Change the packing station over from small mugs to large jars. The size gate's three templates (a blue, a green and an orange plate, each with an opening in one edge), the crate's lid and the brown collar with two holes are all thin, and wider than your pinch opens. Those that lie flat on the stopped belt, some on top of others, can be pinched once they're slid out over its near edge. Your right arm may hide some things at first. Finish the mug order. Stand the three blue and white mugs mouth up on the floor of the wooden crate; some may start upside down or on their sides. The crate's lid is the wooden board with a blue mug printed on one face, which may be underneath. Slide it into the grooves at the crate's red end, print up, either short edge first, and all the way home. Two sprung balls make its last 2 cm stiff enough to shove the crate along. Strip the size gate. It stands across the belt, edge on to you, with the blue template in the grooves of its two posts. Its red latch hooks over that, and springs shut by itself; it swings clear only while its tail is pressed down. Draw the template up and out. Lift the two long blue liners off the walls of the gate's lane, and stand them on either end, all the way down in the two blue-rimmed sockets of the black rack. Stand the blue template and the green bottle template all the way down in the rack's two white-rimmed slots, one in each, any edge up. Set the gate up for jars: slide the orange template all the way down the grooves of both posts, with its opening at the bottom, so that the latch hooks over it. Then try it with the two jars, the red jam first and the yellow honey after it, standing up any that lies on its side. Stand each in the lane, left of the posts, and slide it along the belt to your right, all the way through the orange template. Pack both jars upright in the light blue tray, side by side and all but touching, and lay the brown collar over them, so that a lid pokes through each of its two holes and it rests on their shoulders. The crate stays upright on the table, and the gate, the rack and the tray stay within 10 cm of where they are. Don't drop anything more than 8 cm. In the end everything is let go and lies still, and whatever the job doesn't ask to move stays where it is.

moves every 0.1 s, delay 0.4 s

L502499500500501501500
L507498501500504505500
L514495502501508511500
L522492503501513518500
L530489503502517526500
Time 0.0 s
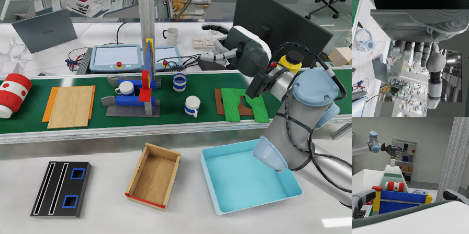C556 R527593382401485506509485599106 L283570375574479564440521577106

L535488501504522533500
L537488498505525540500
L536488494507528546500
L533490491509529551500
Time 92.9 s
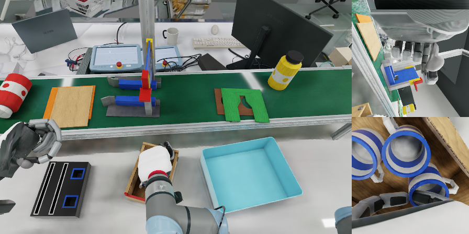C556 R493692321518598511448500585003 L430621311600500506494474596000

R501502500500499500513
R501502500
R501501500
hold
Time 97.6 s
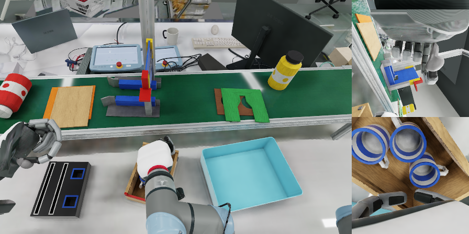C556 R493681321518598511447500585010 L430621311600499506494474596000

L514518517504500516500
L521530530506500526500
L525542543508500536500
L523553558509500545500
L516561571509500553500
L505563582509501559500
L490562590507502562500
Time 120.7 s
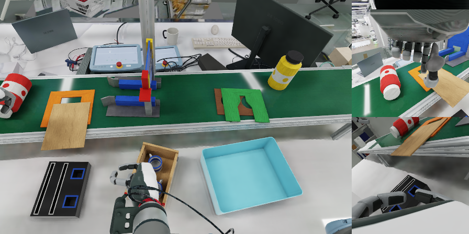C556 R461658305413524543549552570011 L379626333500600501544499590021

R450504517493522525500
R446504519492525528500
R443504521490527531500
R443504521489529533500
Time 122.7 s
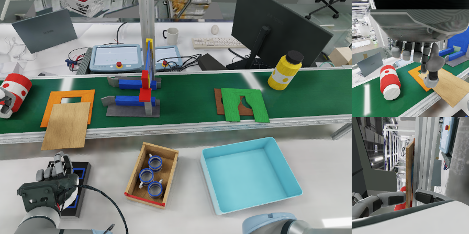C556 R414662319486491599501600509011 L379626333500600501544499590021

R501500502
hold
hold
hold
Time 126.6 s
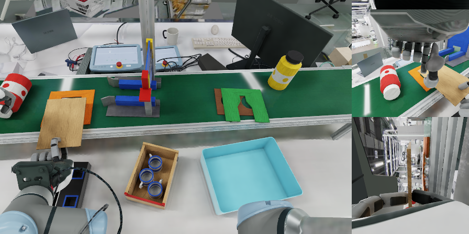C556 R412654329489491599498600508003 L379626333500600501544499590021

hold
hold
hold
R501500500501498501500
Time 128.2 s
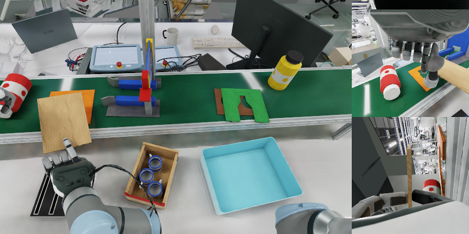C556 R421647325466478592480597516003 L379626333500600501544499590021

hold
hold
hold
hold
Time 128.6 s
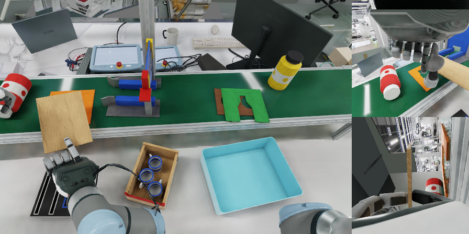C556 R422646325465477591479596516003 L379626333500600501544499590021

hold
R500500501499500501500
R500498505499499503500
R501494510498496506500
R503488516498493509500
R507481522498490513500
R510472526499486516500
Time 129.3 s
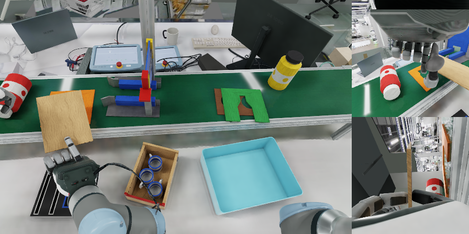C556 R422646326465477591478596516003 L379626333500600501544499590022

R515460527500482519500
R522448526502478521500
R530437521504474523500
R541426513507471524500
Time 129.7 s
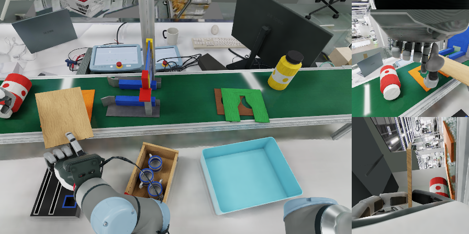C556 R423644329462476589471595514003 L379626333500600501544499590022

R553418503511468524500
R566413491515466523500
R578412478518465521500
R590416466522464519500
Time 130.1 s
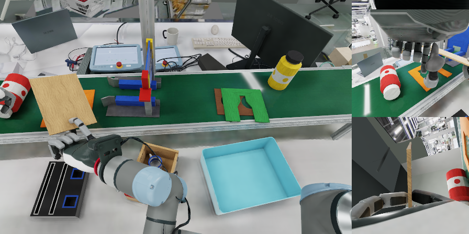C556 R428631337451466580451587507003 L379626333500600501544499590022

R573437469518473514500
R579444462520473512500
R585452456521474511500
R594457449523473510500
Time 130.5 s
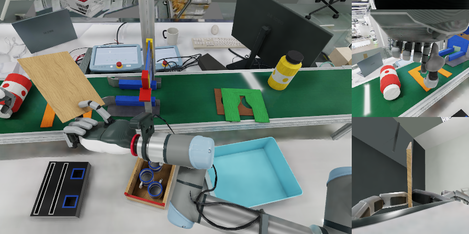C556 R443610335439447559434575500003 L379626333500600501544499590022

R599464445525473509500
R598473445524475507500
R589482449523478506500
R575489457519482504500
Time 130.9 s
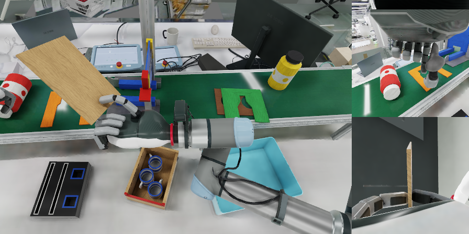C556 R460598327435434538428569497003 L379626333500600501544499590022

R556494468514487503500
R537497479510492502500
R521499488506495501500
R511500493503498500500
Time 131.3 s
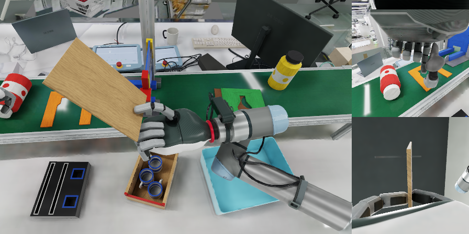C556 R485590312435425507424565494003 L379626333500600501544499590022

R506500496
R503500498
R502499499
hold
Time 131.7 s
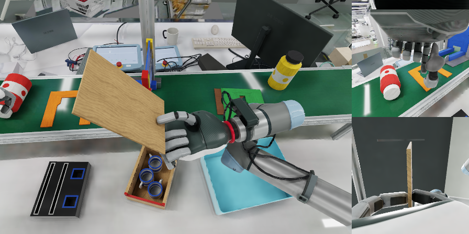C556 R493589308435424497424565494003 L379626333500600501544499590022

hold
hold
hold
hold
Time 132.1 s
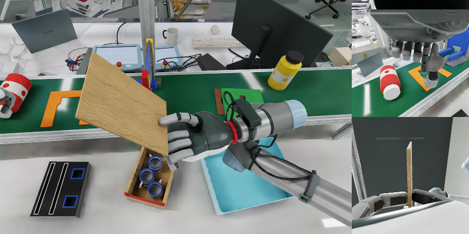C556 R494589307435424496424565494003 L379626333500600501544499590022

L511492503502503498500
L539471509506508492500
L579439512512517484500
L620404508518526476500
L605415504516523479500
L579436500512518485500
L592420485514524482500
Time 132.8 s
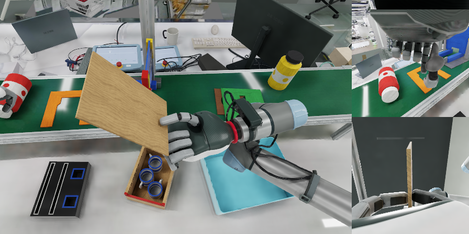C556 R494589307435424496424565494003 L382623334502600503547496588022

L611400466516532479500
L595413468514528481500
L571435472510522486500
L573430457511526486500
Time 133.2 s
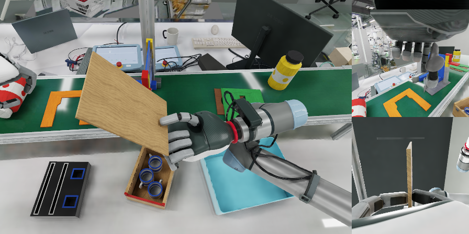C556 R494589307435424496424565494003 L406604335521597513559477577022

L576425442512531486500
L563437449510526489500
L558440443511527490500
L543455452508522492500
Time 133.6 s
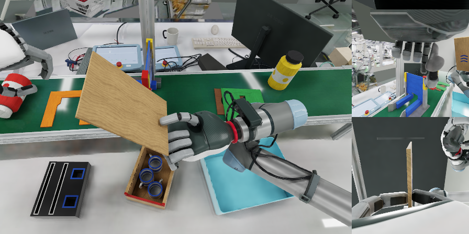C556 R494589307435424496424565494003 L429584329539591517570459559022

L529469465506516495500
L518481477504510497500
L509490488502506498500
L504495494501503499500
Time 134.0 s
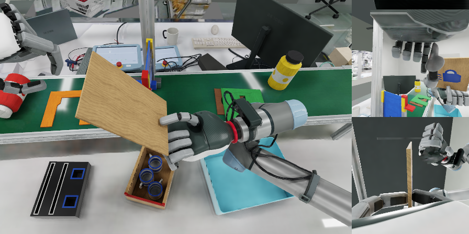C556 R494589307435424496424565494003 L445568316551584515576447538022

L502498498
hold
hold
hold
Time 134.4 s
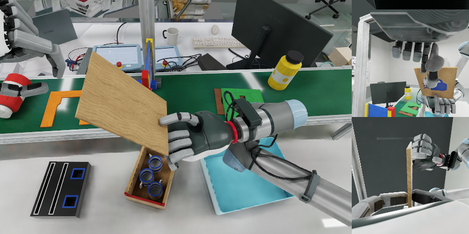C556 R494589307435424496424565494003 L450562309556582513577443528022

hold
L506494499501503499500
L519483494504512495500
L530472488506520492500
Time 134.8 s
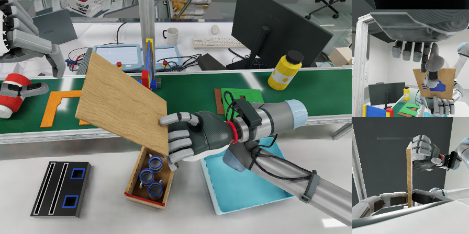C556 R494589307435424496424565494003 L450561309556582512577443527022

L531470486507523492500
L525477488506518494500
L516485492504512496500
L508492495502507498500
L504496498501503499500
L502498499
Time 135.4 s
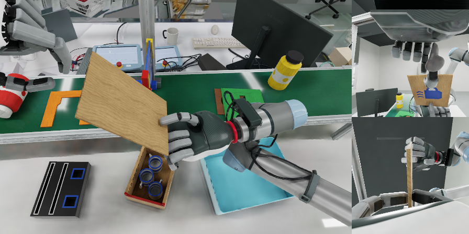C556 R494589307435424496424565494003 L456556307562578508577438514022

hold
hold
hold
hold
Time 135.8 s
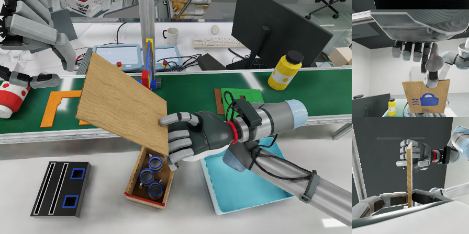C556 R494589307435424496424565494003 L459553305564576505576436507022

L505503501500500502500
L510505501500500503500
L511506501500501503500
L514507501500501504505
L514508500500501504505
L515508501500501504500
L513509501500501503500
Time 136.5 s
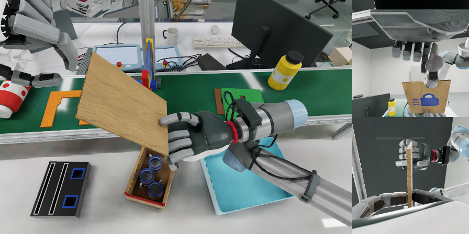C556 R494589307435424496424565494003 L460554306564577505577436506022

L512510500
L510510500
L509510500
L508510500
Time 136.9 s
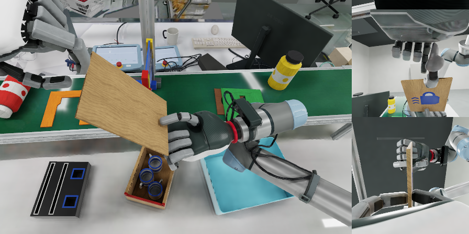C556 R494589307435424496424565494003 L463555306561579504579439506022

L507509500
L506508500
L505507500
L505507500
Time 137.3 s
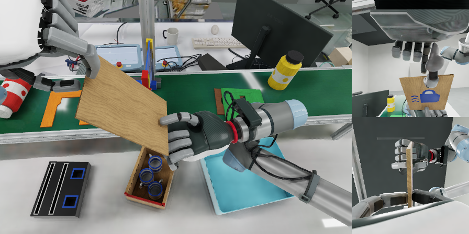C556 R494589307435424496424565494003 L466558306560580504580440505022

L504506500
L504506499
L503506499
L503505499
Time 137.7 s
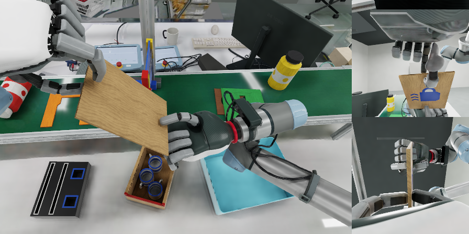C556 R494589307435424496424565494003 L467559306560580504580440505022

L503505499
L503505500
L503505500
L503504500
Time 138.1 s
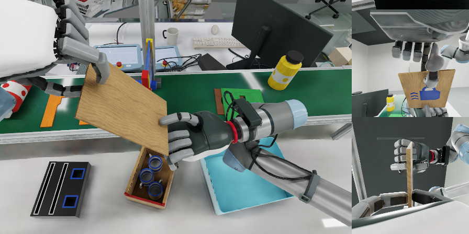C556 R494589307435424496424565494003 L468561306560580504580440505022

L502504500
L502504500
L502505500
L502504500
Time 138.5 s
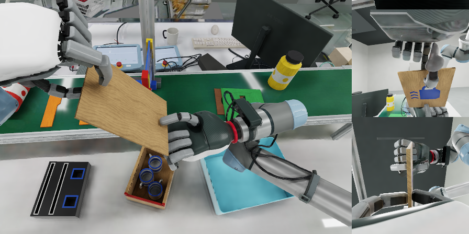C556 R494589307435424496424565494003 L469561306560580504580440505022

L501503500
L500501499
L500501499499500500474
L500501499499500500474
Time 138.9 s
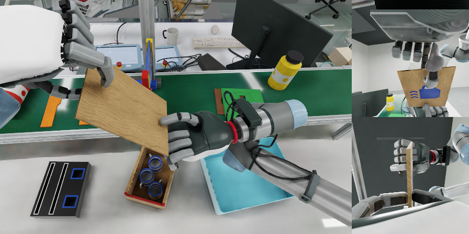C556 R494589307435424496424565494003 L469562306560580504580440505022

L500501499499500500490
L500501499
L499501499
L499500500
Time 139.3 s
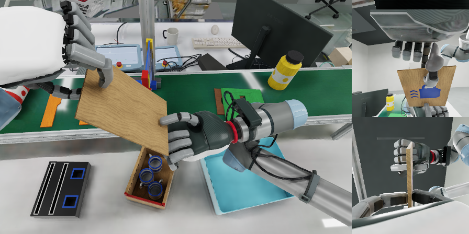C556 R494589307435424496424565494003 L470562306560580504580440505009

L500500500
hold
hold
hold
R500500500500500501526
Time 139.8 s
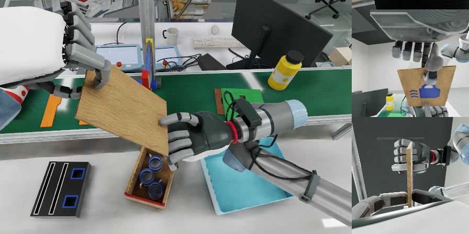C556 R494589307435424496424565494003 L470562306560580503580440506002

R500500500500500501526
R500500500500500501518
R499501500500500500506
hold
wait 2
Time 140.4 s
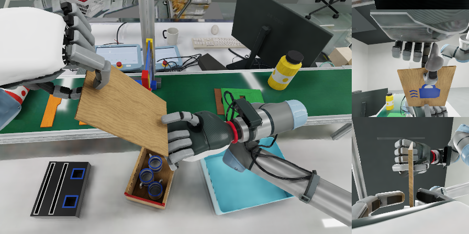C556 R494589307435424496424565494018 L470563306560580503580440506002

R503504500
R506507500
R509510500
R509510500
R510511500
R510511500
R510511501
R509510501
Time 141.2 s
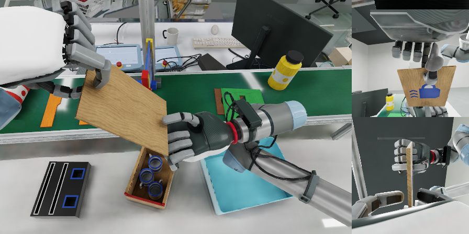C556 R495590307436424496424565494019 L470562306560580503580440506002

R509510501
R508509500
R508509500
R507508500
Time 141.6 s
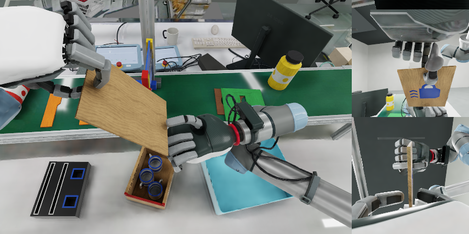C556 R497593307435424496424565494019 L470562306560580503580440506003

R506507500
R505506500
R505505501
R505505501
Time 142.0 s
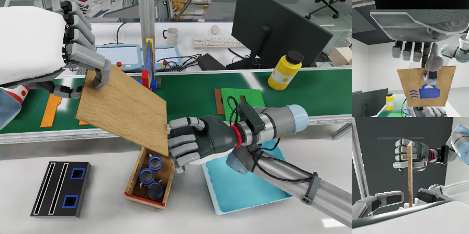C556 R498595307435424496424565494019 L470562306560580503580440506003

R505504501
R505504501
R505504500
R504504500
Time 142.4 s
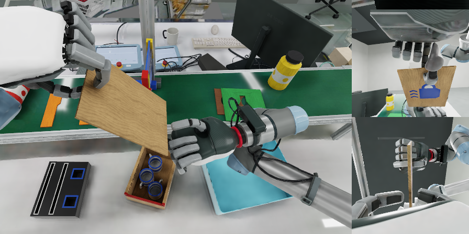C556 R499596307435424496424565494019 L470562306560580503580440506003

R504504500
R504504501
R504504501
R505504501
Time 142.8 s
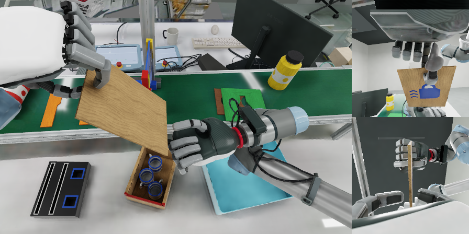C556 R500597307435424496424565494019 L470562306560580503580440506003

R505504501
R505504501
R504504500
R503503500500500500540
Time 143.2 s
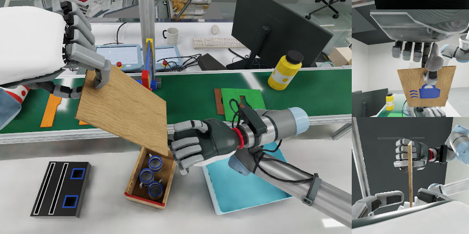C556 R501598307435424496424565494019 L470562306560580503580440506003

R502502500500500500540
R502502500500500500540
R502501500500500500540
R501501500500500500540
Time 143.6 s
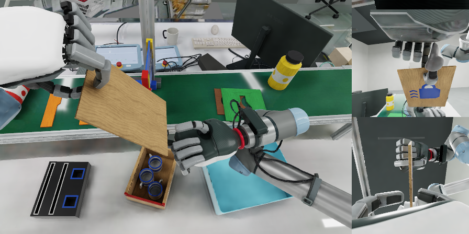C556 R501598307435424496424565494026 L470562306560580503580440506003

R501501500500500500527
R501500500500500500513
R500500500500500500507
R500500500500500500505
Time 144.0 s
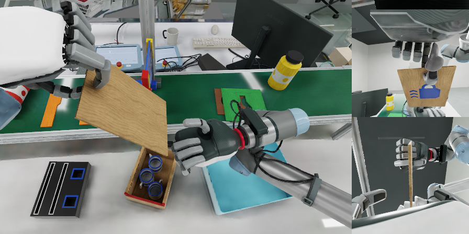C556 R502599307435424496424565494082 L470562306560580503580440506003

hold
hold
hold
hold
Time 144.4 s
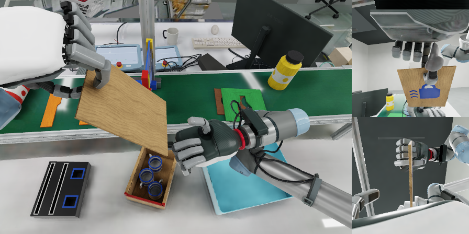C556 R502599307435424496424565494097 L470562306560580503580440506003

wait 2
L500500499501499500500
L499499498503496499500
L498497498507492498500
L496495497511487498500
L492493497514482498500
L485491497517478500500
L477490497519475502500
L469489497520473506500
L463489498520473509500
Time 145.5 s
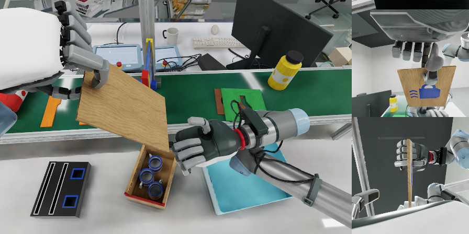C556 R502599307435424496424565494097 L469562305561578513578438508003

L460489498518474511500
L461490498515478511500
L468492498511483510500
L478495498507489507500
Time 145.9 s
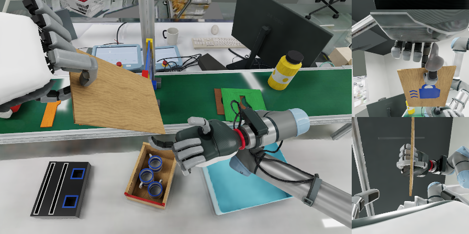C556 R502599307435424496424565494097 L465559305556576534577437513003

L487497499504493504500
L493498499502497502500
L497499500
hold
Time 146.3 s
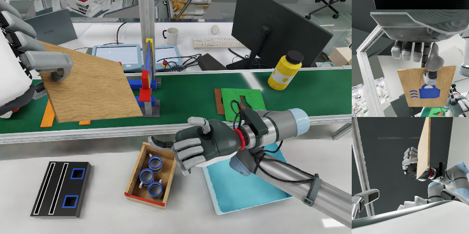C556 R502599307435424496424565494097 L456557304541574554579442520003

hold
hold
L500502501500499500500
L502508505499498501500
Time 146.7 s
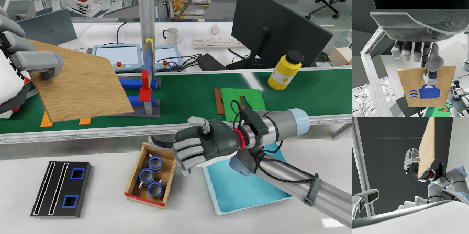C556 R502599307435424496424565494097 L453556304537573557579443522003

L504519510497496503500
L506533516496493506500
L508550520494491509500
L509567522493489514500
L509585520492488519500
L508602514492487526500
